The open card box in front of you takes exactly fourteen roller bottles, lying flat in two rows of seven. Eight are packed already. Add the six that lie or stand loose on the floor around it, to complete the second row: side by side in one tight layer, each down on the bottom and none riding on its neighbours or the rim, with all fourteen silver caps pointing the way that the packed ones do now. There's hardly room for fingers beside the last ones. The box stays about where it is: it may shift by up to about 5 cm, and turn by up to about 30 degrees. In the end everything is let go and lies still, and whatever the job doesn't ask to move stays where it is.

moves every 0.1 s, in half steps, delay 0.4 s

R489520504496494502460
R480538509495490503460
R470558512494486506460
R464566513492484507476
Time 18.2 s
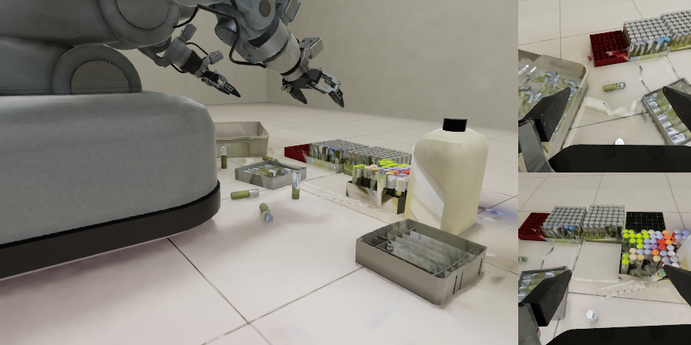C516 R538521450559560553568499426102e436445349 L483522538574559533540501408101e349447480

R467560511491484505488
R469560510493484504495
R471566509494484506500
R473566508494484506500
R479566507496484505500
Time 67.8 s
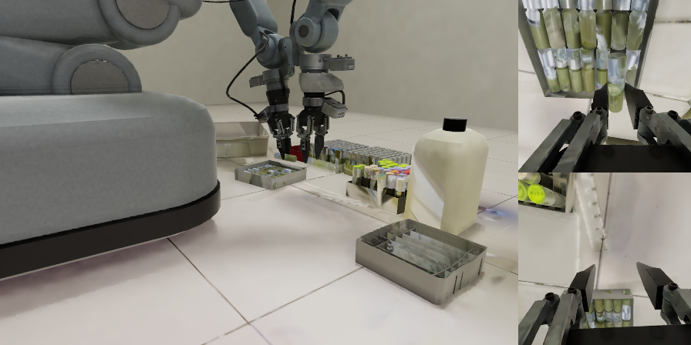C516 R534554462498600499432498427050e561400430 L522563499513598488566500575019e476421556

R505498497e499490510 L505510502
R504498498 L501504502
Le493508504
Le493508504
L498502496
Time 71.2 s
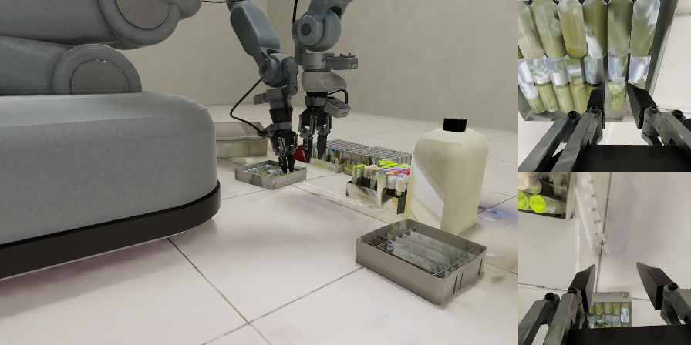C516 R535554460498600500432498427050e561398430 L524576498513598488569500573025e475433551

hold
hold
hold
L500474500
L500450500
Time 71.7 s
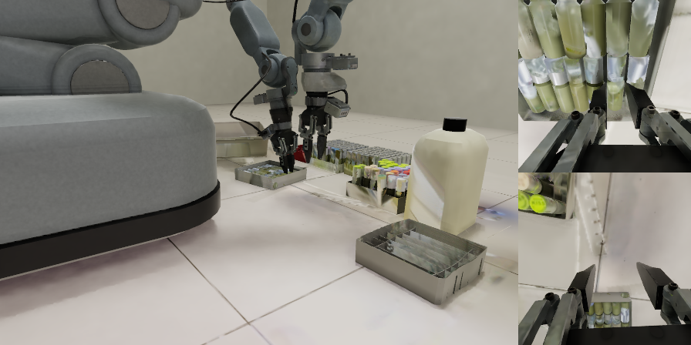C516 R535554460498600500432498427050e561398430 L524576499514598488569500573022e475432552

L497416506500500500538
L491394512500500500538
L486402517499502498528
L485420515497502499510
L486458508e501452515
L496484500e511472499
L496498497
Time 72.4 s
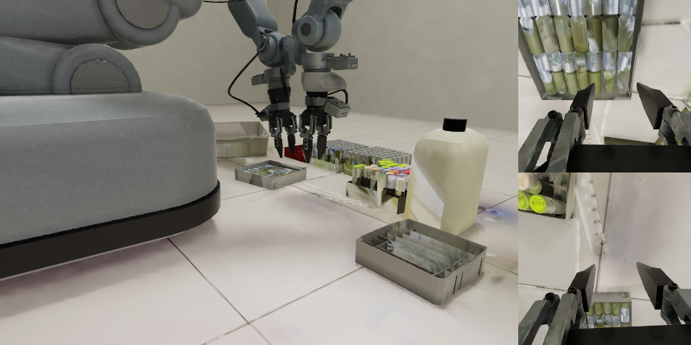C516 R535554460498600500432498427050e561398430 L522560503514598489568499573053e473422559

hold
hold
hold
hold
hold
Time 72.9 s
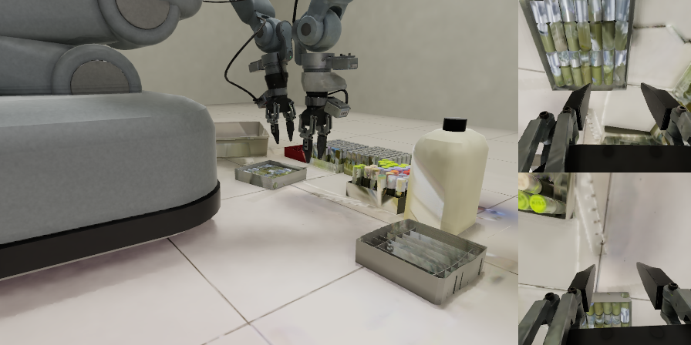C516 R535554460498600500432498427050e561398430 L520552504514598488568499573059e471414563

hold
hold
hold
hold
hold
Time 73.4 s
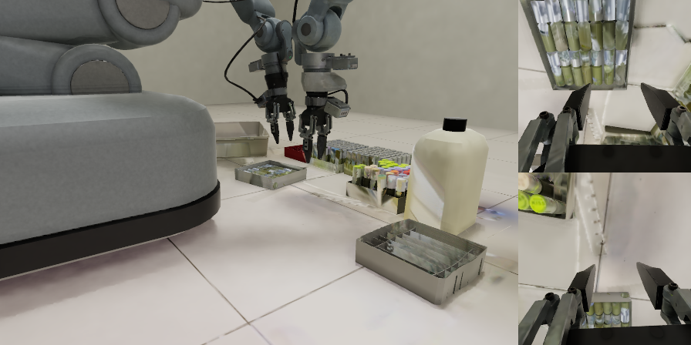C516 R535554460498600500432498427050e561398430 L520552504514598488568499573059e471414563

hold
hold
hold
hold
hold
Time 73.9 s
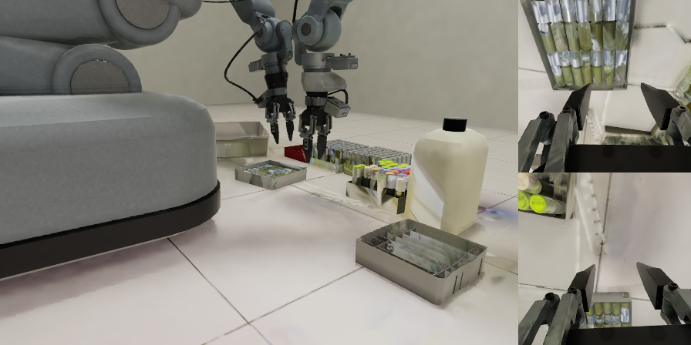C516 R535554460498600500432498427050e561398430 L520552504513598488568499573059e472413563

done
